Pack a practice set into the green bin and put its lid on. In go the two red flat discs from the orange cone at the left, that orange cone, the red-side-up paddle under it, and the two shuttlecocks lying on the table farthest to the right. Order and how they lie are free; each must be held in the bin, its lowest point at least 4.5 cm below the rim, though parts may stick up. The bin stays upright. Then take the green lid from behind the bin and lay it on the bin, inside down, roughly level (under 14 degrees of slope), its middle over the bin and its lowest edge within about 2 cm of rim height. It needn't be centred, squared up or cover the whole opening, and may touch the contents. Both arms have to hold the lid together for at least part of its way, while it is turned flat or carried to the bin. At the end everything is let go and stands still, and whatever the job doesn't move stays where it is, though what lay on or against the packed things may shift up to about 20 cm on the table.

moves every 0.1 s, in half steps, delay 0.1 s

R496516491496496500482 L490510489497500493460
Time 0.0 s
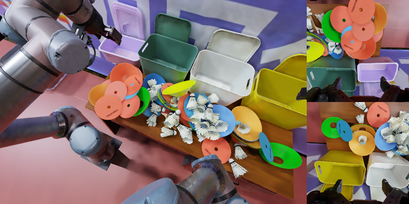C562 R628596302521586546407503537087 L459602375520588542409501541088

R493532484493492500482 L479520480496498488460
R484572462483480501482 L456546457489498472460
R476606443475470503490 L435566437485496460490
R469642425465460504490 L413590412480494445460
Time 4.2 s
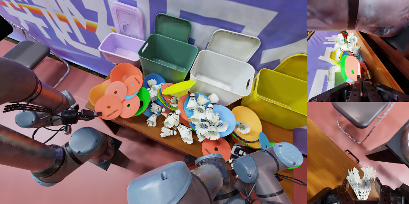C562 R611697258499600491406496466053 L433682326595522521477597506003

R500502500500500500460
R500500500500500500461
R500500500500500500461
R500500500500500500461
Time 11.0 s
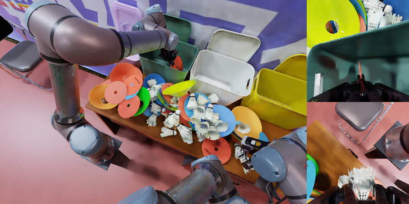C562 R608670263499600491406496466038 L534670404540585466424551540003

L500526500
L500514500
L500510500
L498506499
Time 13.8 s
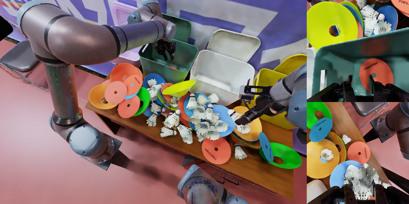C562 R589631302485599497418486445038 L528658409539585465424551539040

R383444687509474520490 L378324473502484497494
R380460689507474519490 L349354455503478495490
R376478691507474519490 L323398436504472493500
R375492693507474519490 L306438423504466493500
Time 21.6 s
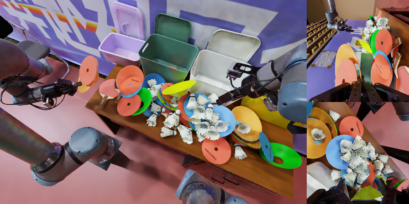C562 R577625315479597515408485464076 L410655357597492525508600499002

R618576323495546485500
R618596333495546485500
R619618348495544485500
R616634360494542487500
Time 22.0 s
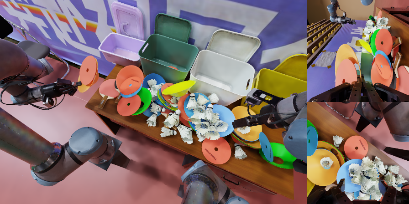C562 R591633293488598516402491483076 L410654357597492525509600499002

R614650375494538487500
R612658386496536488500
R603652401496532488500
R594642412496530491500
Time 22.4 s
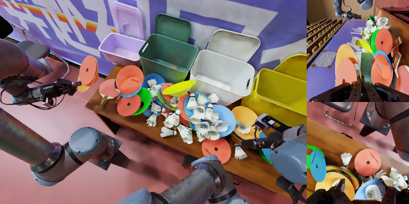C562 R605650278496599515400496500076 L410654357597492525508600500002

R573614430498524492500
R557590446497518493500
R536560464498512496500
R522536479499506497500
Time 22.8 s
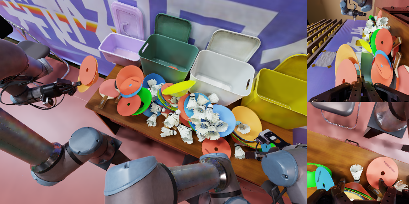C562 R615665269501599515401499510076 L410654357596492525508600500002

R513520487
R507510493
R502506497
R501504498
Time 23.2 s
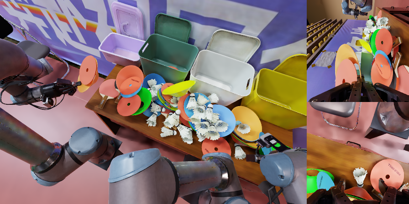C562 R617668267502599514401500512076 L410654357596492525508600500002

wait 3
R501514503 L513492506500504504498
R501528505504498500500 L525482513500510512498
R501558510510498504500 L553460528501522529498
R502582515515496507500 L579438544503532544498
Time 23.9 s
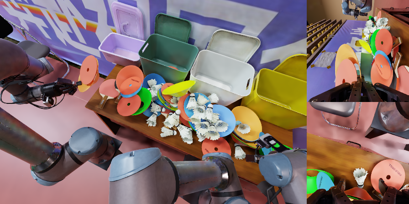C562 R617670267502599515401500512076 L411654358597494523507600499002

R504598521519494507500 L607416559504544559498
R503604525519494507500 L628398571507552570498
R504598528519494507500 L644390579506556574498
R502592532517494506500 L654386585509556578498
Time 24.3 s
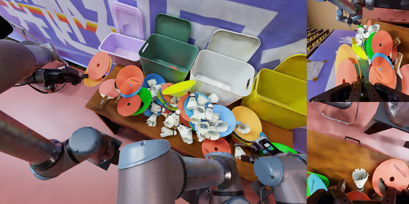C562 R618680269499598522401497510076 L422645364599515506485599501002

R501582533515496507500 L663394590509552573498
R501574536513496506500 L671400593510548572498
R501564533511496505500 L680414594511542563498
R500556531510496504500 L686424595511538558498
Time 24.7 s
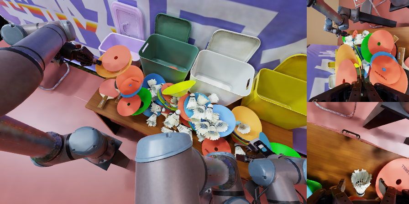C562 R618690273496596528400494508076 L441633375588545484456589510002

R500540523508498502460 L691440594512532549498
R499526513505498503460 L696452594513528543498
R499514509503500502460 L700464594513522536498
R500508504 L703474594512518531498
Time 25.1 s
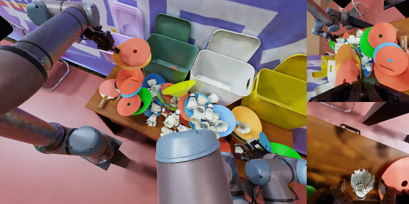C562 R619696276494595531401492506071 L463626386573564475440577521002

R499504502500500500460 L704480592511516528498
R499502502500500500460 L704484592512514526498
R500500500500500500460 L702494591512514526498
R498500499500500500460 L700504592512514526498
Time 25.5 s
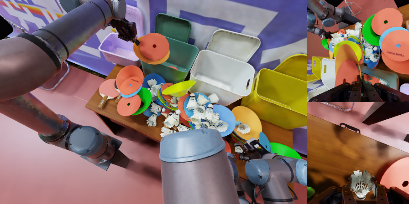C562 R619696276494595532401492506045 L487623398562573473433568529002

R498500499500500500460 L679538586512510526498
L660568579513508524498
R498494485 L624608566514502523498
R496488472 L593638555512500522498
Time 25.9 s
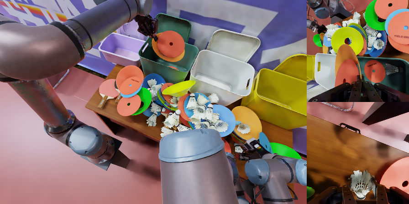C562 R618696276494595532401492506045 L509627408553581474427559536002

R495472450496498500490 L564656544514496520498
R494458433492496498490 L543666533512494519498
R495430424476486493490 L529660525512494519498
R494404421463478487490 L520650517510494518498
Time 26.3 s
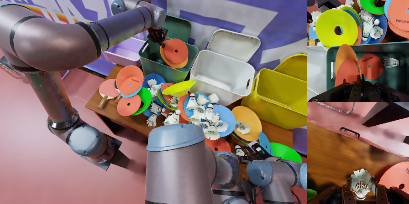C562 R618693270494595530400493505045 L519647414545587480422549538002

R495374431456474485490 L514636511510494518498
R496350441453472485490 L511624509511494516498
R498340466463478487490 L507616507509494515498
R498340485475486492490 L507610504509494515498
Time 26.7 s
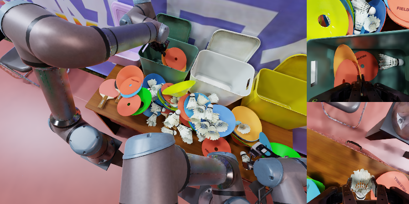C562 R617680263497599514400498496045 L521661416540590484418543538002

R499364497487492494490 L507596504508496514498
R500388504492496498490 L505584503509496512498
R500424504 L503558502506498509498
R500454504 L502538501504498505498
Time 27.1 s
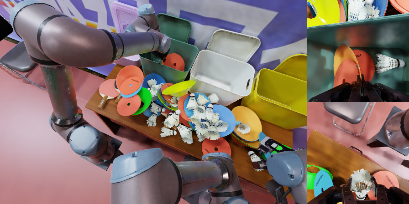C562 R617664262499600506400500492045 L521673416534593488415536538002

R501476503 L502520501
R502488501 L500510500
R500494500 L500506500
hold
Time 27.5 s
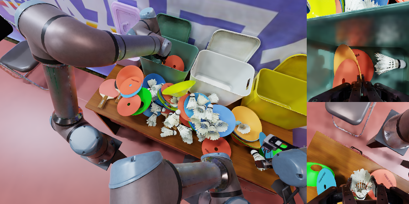C562 R617659262500600505400500491045 L522677416533594489414535538002

hold
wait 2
R493488512500498500490 L500500500500500500524
R485478524503494499490 L500500500500500500524
R465452554504488500490 L500500500500500500524
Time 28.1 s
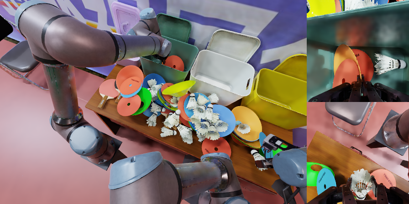C562 R617659262500600505400500491045 L522677416533594489414535538002

R448432578506482501490 L500500500500500500524
R427406608507476500490 L500500500500500500515
R413390627509472501490
R403380643509470501490 L495484501
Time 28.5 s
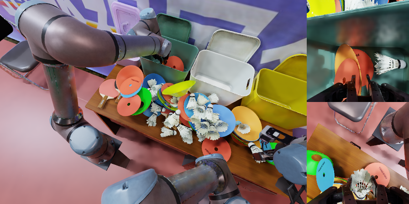C562 R612651271499600507401500485045 L522677416533594489414535538026

R395376652511468502490 L489468503
R390382660511466502490 L484426504
R387390665511466502490 L482386506
R385404673511466502490 L490344501
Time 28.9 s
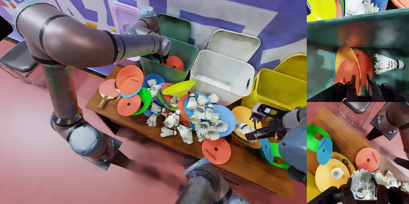C562 R600637288498599511404501472045 L521674416533594489414535537026

R383416679511466502490 L496312495
R381432687511466502490 L485304482501500503529
R379446691511466502490 L471302471501498505529
R378464695511466502490 L433336449504498509529
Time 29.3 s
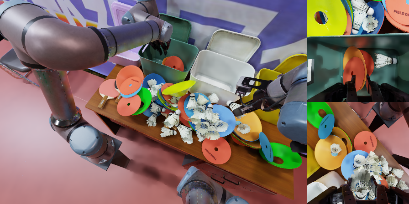C562 R587626310495599515409502458045 L519654416533594489414534537026

R377478697509468501490 L400368434506496513529
R378490700509468501490 L361414417506496518519
R378500700510468499490 L332452407506496520500
R380506701510468499490 L313482400507494523500
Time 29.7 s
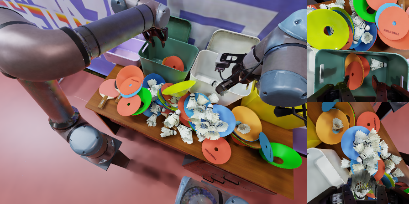C562 R573622333493598518416504446045 L509638409528596491412529537055

R380508701511468502490 L302500398507494523500
R380510701511470502490 L297508395506494525500
R380510701511470502490 L295514394506494525500
R381512702509470501490 L295516394506494525500
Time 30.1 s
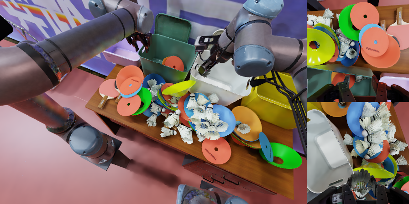C562 R559623357490597521423506436045 L486637397519598494409519535055

R381512702509470501490 L297520392506494525500
R382514700509468501490 L300534389507494523500
R382514700509468501490 L306548388505496522500
R381518699509468501490 L319574387506496518500
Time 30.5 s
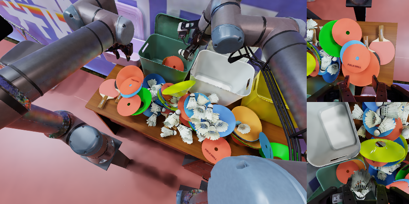C562 R545623381487596523432509427045 L462639384509600497406509534055

R381522699509470501490 L331596385505496515500
R384548689509472501490 L352622389504498512500
R388574680509474501490 L371642393502498508500
R400616652506478501490 L395644403
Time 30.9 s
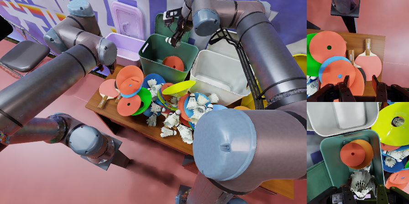C562 R531626405484595525442511420045 L441650371502600499405502532055

R410652628504482500490 L414640415
R427682596503488499490 L436616433
R439704573502492501490 L452592447
R449714553 L468560464
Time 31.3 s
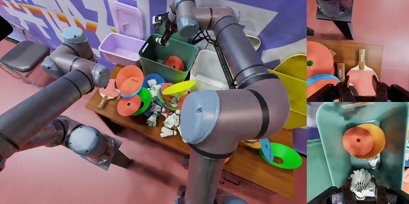C562 R520642421482595526448513416045 L430666360500600499405500532055

R456718541 L480536479
R465702530 L488518488
R471684524 L494508494
R480658518 L498504496
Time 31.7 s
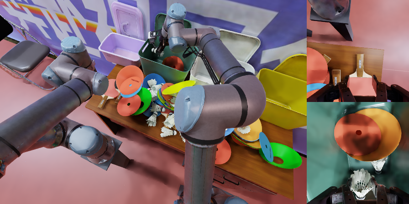C562 R514669428481595526449513415045 L427672357500600499405500532055

R485638512
R490614508
R491596506
R495568504
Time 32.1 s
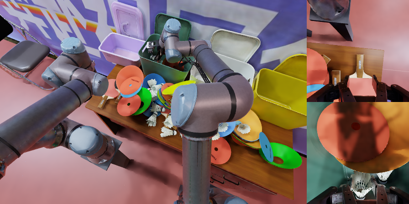C562 R512683429481595526449513415045 L427673357500600499405500532055

R496544502
R497528501
R498516499
R499512497
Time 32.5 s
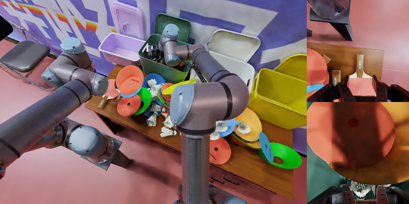C562 R512689430481595526449513415045 L427673357500600500405500532055

R501508498
R501508498
R501506498
R500506500
R500506500
R500506500
R500506500
R500504500
hold
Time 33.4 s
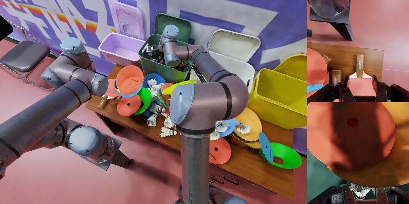C562 R512690430481595526449513415045 L427673357500600500405500532055

hold
hold
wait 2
R500500500501500498522 L498518499
R500500500501500498522 L496538495
